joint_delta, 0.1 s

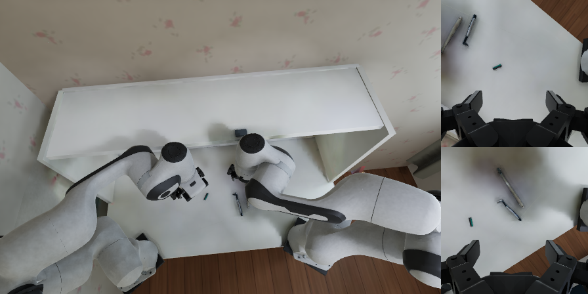R joints 1 -40 0 -153 1 113 44, 197 -106 318, -2 0 -100, -59 -81 1, 85. L joints -1 -41 1 -154 1 113 46, 201 114 316, 0 1 -100, -58 81 1, 85. Camera -116 -1 1247, 47 -2 -88, -9 -100 -2

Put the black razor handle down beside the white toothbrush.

R506508492489499517469460 L501486502501501484502500
